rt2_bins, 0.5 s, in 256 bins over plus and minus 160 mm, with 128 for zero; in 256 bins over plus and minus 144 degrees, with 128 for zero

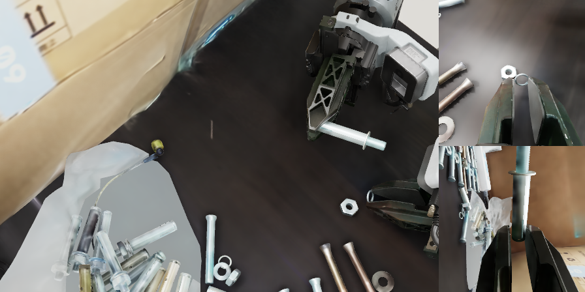R 271 -131 101, 90 44 -1, 8 -13 99, 10. L 241 -53 26, 33 -77 -55, -92 -40 2, 12. Camera 503 12 562, -29 -35 -89, -77 64 0

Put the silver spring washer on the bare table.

0 128 128 128 128 128 128 255 128 127 125 128 128 128 176
